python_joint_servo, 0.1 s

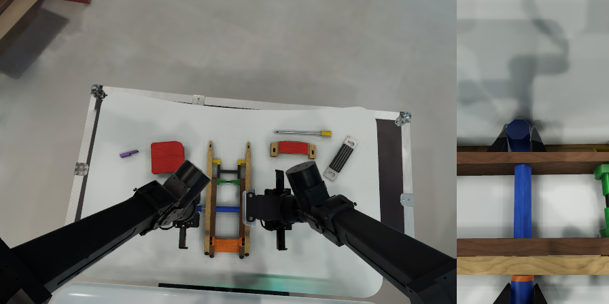R joints 28 112 46 -5 -30 -60, 258 -67 16, -3 58 -82, 100 4 0, 15. L joints -37 111 54 -25 5 -130, 251 84 17, 1 -17 -99, 100 4 0, 15. Camera 226 3 759, 22 1 -98, 7 -100 0
right.servo_j([0.481, 1.948, 0.802, -0.084, -0.528, -1.041])
right.gripper.move(0.015)
left.servo_j([-0.652, 1.935, 0.950, -0.435, 0.086, -2.262])
left.gripper.move(0.015)

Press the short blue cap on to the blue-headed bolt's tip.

right.servo_j([0.480, 1.949, 0.804, -0.082, -0.535, -1.046])
right.gripper.move(0.000)
left.servo_j([-0.658, 1.939, 0.960, -0.436, 0.087, -2.267])
left.gripper.move(0.000)
